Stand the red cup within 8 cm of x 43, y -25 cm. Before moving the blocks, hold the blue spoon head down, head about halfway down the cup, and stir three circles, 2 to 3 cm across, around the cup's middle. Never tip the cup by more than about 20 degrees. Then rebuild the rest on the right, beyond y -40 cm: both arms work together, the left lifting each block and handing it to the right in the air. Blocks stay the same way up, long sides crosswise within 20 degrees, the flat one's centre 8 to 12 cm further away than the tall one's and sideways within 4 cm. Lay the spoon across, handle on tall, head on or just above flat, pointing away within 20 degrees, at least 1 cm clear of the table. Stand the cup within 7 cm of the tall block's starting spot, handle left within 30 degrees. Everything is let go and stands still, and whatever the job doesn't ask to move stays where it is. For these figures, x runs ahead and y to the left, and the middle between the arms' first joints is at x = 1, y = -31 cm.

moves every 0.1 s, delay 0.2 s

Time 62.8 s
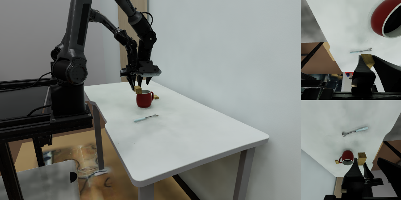C518 R488552470488593535406500467058 L482562489512594467593501537029

L500499489499503501490
L499498491
L498498493
L498498494
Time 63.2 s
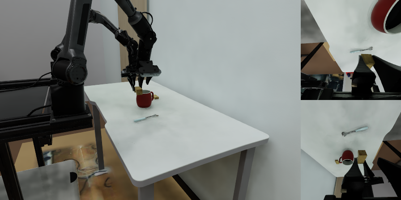C518 R488552470488593535406500467058 L483563487511594467594501535029

R502499501 L498498495
L497497495
L497497495
L497497495
L497497495
L497497495
L497497495
L498497496
L499498497
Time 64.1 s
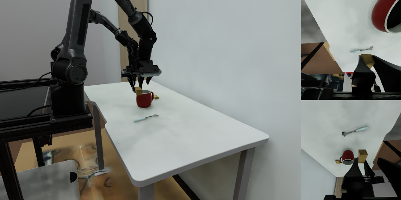C518 R488551471488593535406500467058 L483563486511594467594501534029

L500498498
L501498499
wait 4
R496508504
R493516508501500501500
R490523512502501502500
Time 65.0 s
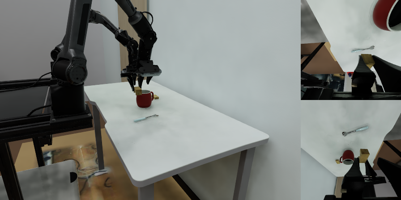C518 R488551471488593535405500467058 L483563485510594467594502533029

R488526514
R488525510
R489523508
R492518505
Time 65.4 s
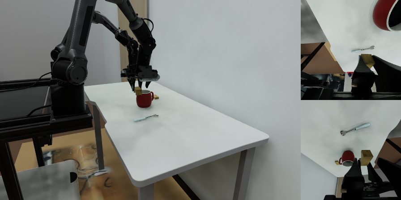C518 R487557474487592537405499470058 L483563485510594467594502533029

R493514503
R494509500500498500460
R495505499500498500460
R495504498500498500472
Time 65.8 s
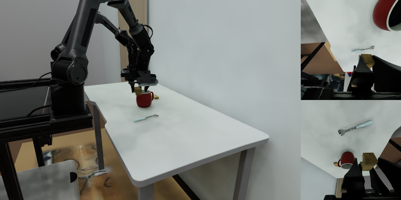C518 R486562477487592538405499470050 L483563485510594467594502533029

R496503498499499500486
R496503498499498500486
R496503498499499500486
R497503499 L499500500500501500521
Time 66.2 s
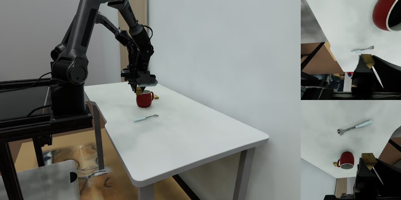C518 R485563477486592538405498470029 L483562485510594467594502534029

R498504499 L499500500500501500521
R498503499 L499499500500500500515
R498503499 L500498501
R505502486500498499490 L497490511
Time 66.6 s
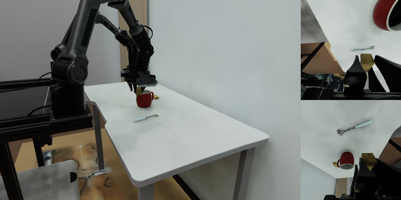C518 R485563477486592537405498470029 L483562485510594467594502533047

R511502472500497498490 L493481522
R509502474500497499490 L494485521
R512503472500497499490 L494491530501499501506
R514504469500496499490 L495497538501498501506
